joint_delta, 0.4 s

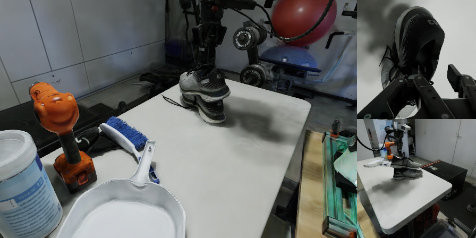R joints 2 3 2 -107 6 107 24, 561 66 243, -5 10 -99, 38 92 7, 38. Camera 291 750 451, 40 -74 -54, -87 -50 3

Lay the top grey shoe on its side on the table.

R502544502566508460527499
